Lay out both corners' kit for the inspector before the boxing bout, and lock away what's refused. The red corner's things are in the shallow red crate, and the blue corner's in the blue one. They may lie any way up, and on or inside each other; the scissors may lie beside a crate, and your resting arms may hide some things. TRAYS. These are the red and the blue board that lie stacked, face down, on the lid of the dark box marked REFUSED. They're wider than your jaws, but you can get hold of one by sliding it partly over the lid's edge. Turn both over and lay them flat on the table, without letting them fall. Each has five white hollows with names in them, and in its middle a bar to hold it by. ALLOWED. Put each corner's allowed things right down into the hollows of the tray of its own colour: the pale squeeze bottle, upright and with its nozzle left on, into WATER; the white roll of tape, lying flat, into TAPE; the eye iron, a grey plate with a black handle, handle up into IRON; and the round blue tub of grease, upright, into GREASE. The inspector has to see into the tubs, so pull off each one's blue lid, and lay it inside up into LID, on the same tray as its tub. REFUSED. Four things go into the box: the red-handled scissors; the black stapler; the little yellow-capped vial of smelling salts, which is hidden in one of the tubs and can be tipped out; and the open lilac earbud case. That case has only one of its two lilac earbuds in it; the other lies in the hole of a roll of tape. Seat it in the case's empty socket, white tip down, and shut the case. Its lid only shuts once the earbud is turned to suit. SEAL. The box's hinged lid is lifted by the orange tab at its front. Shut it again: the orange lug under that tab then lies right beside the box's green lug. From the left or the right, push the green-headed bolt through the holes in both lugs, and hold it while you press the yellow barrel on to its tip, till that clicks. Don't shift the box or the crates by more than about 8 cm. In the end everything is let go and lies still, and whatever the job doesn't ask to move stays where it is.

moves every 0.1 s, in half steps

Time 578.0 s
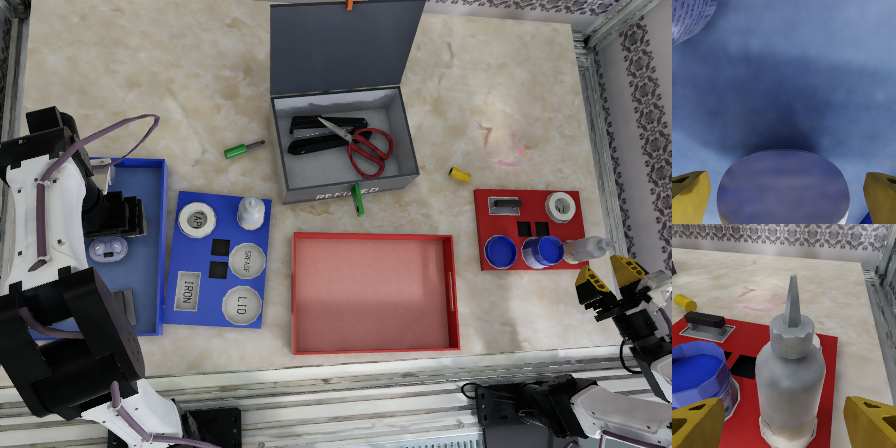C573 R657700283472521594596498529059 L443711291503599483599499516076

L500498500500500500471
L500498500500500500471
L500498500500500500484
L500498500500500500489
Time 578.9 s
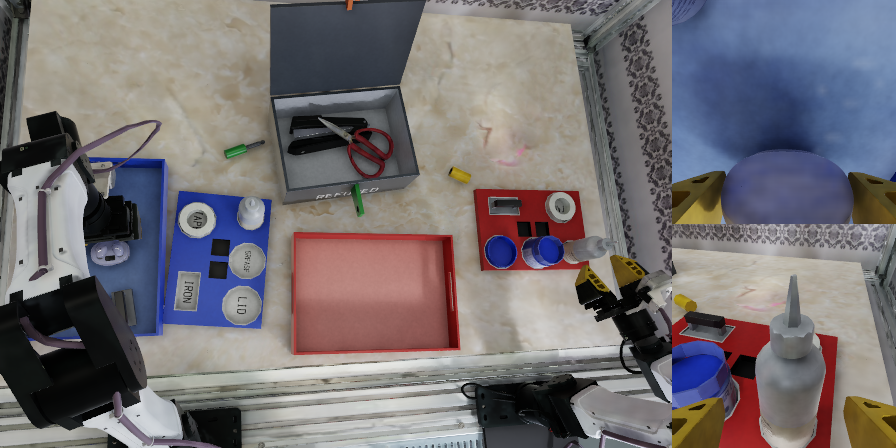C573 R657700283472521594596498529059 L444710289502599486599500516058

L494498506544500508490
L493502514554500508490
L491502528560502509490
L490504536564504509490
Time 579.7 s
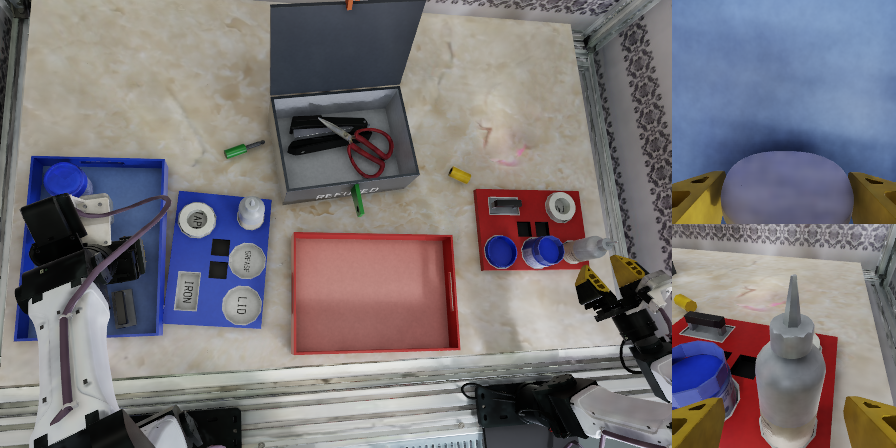C573 R657700283472521594596498529059 L445711283495596529598500518058

L488494544567506513490
L488492542565506513490
L488488540565506513490
L488490538563506513490
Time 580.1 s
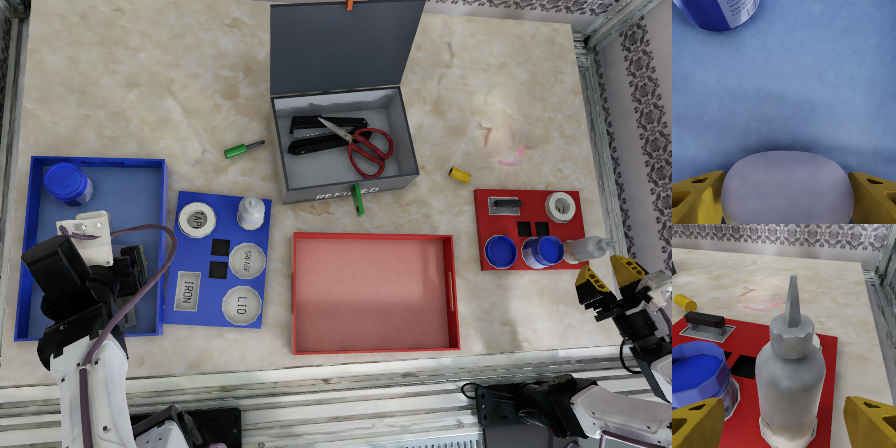C573 R657700283472521594596498529059 L444712284490581557598500518058

L490490534561506513490
L493492528549506512490
L495492522540504510490
L495494518526504507490
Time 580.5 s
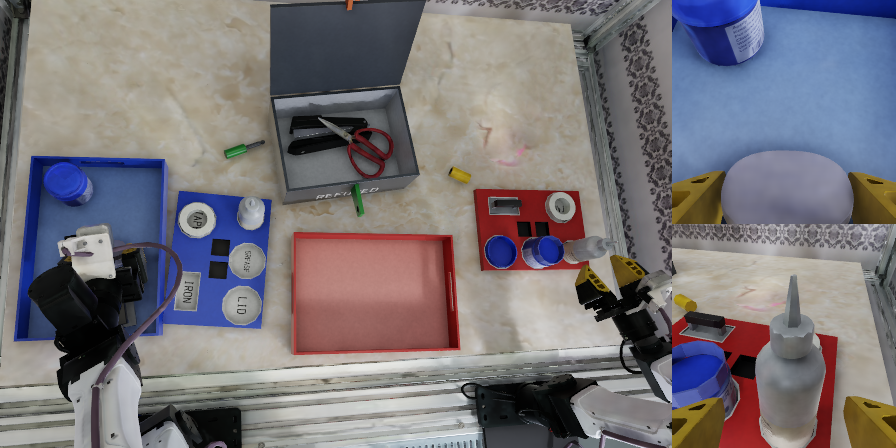C573 R657700283472521594596498529059 L444711285487566574599501517058

L495494518518502503490
L495494518512502503490
L497494516510502500490
L497496514510502500519
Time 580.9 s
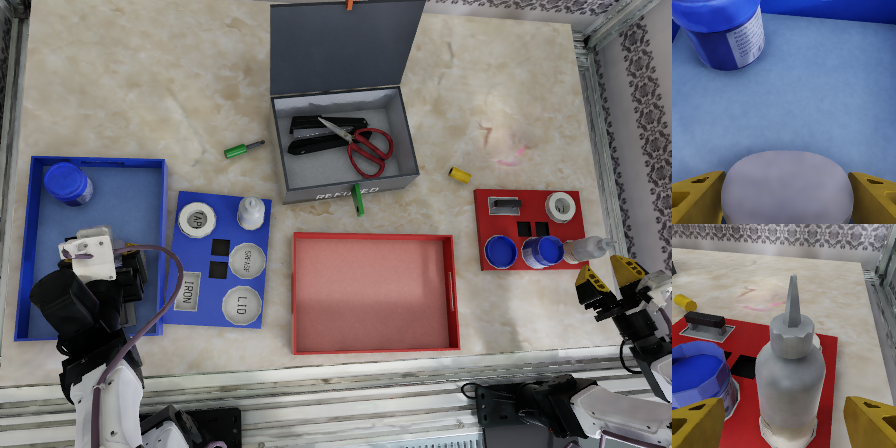C573 R657700283472521594596498529059 L444711286487565575599501516060

L497496514510502500519
L497494514508502500514
L495486516510502502500
L493484514510500504500
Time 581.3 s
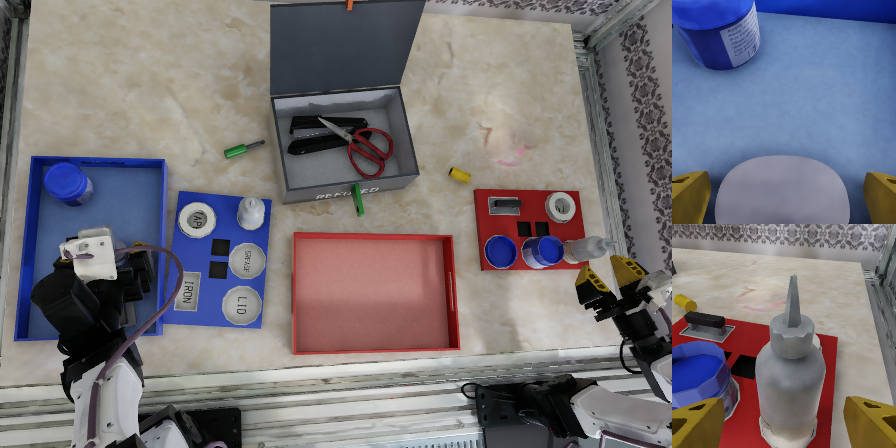C573 R657700283472521594596498529059 L444712286488563576599500516076

L494488510506500502500
L498484498
L501480486
L505476484484500497500
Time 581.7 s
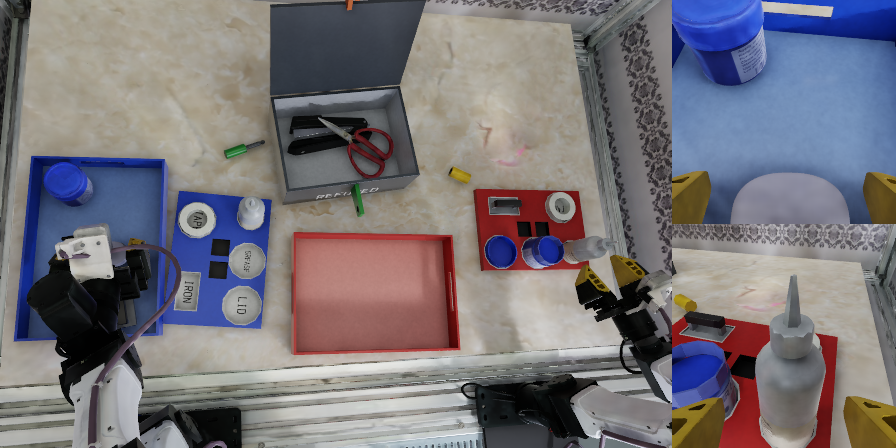C573 R657700283472521594596498529059 L443709287487561578599501516076

L509480482470502495500
L509488484456502492500
L505494478446502494500
L510502466438502493500
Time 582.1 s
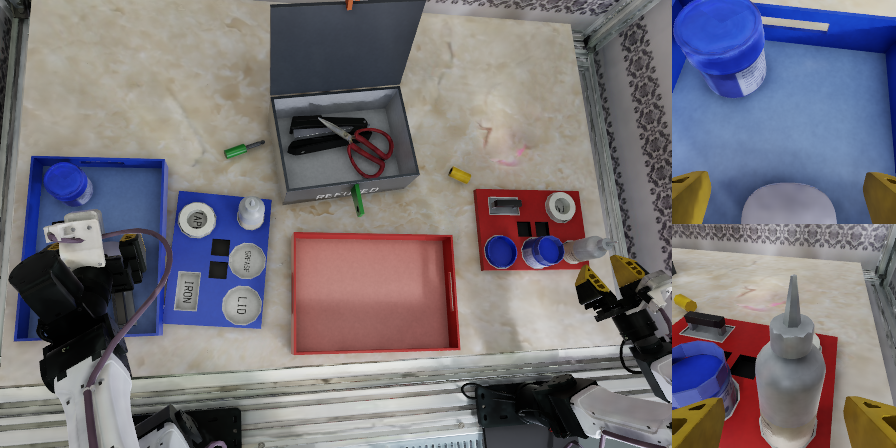C573 R657700283472521594596498529059 L443703289490569571599499515076

L510508458434500493500
L512516451432500493500
L512518447430500493500
L510516446440500495500
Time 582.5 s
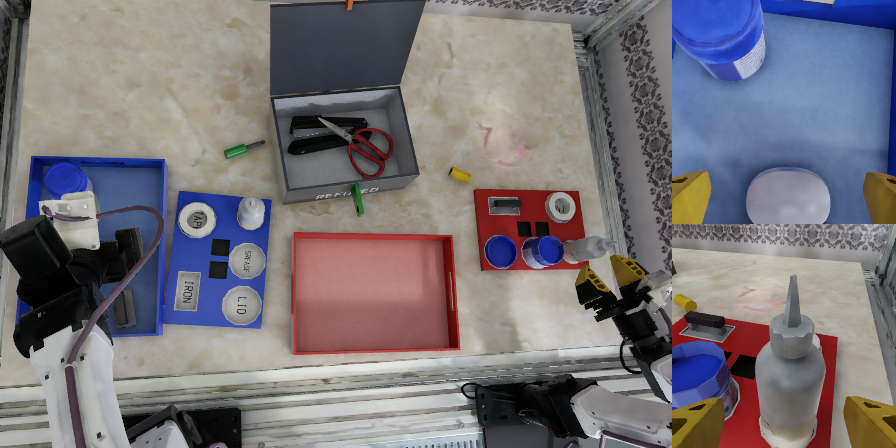C573 R657700283472521594596498529059 L443702288493584554599498516076

L510512450450502498500
L510512452462502498500
L510510458470504501500
L508506466478504503500
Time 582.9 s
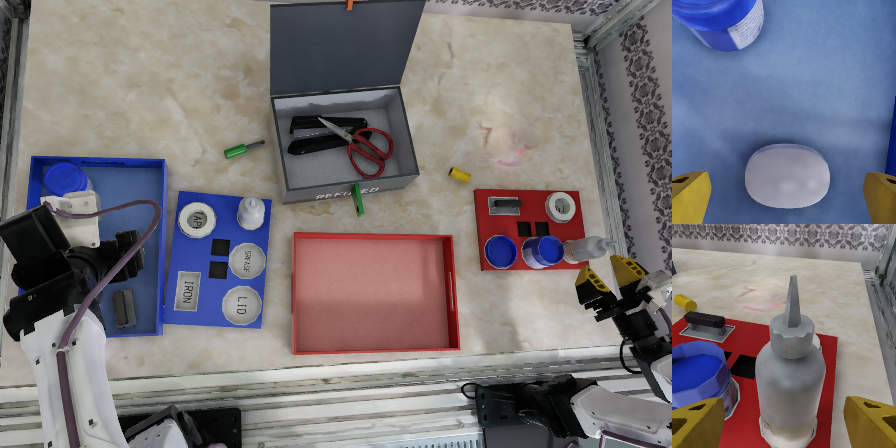C573 R657700283472521594596498529059 L444703285495590544598497517076

L505502474482504503500
L503500478484504503500
L505500480486504503500
L505504482488502501500
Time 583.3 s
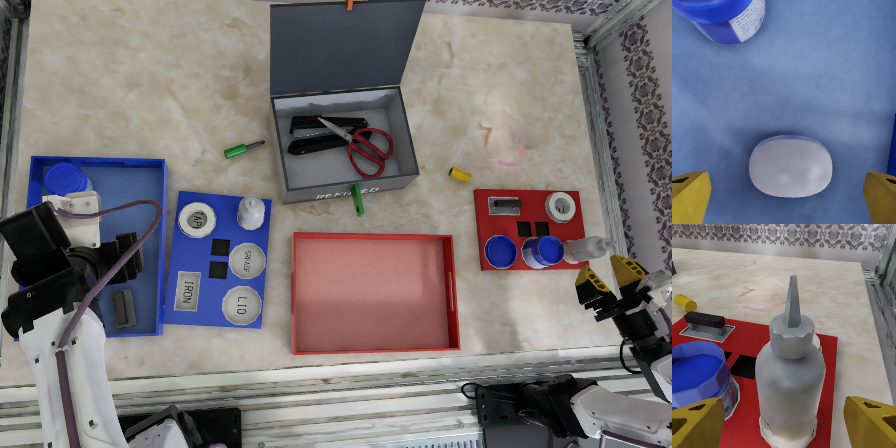C573 R657700283472521594596498529059 L444703284494591540599500516076

L507508482490502500500
L503504488494500498500
L502502496
hold
